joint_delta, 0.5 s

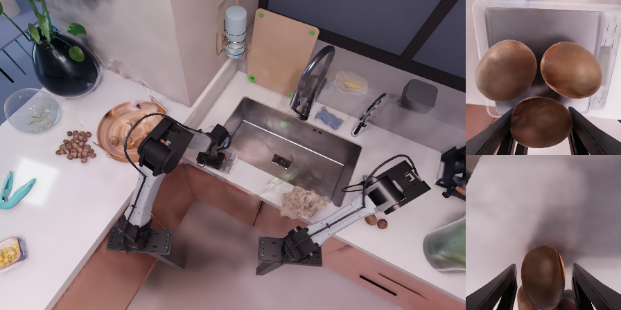R joints -58 142 88 -36 1 -75, 221 -610 30, -1 -1 -100, 30 -96 1, 55. L joints -31 132 72 -20 -2 -15, 355 48 46, 16 -5 -99, -27 -96 0, 50. Camera -141 -50 1094, 46 1 -89, 7 -100 2

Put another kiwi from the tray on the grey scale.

R499501492508498499501 L500503503505497492498
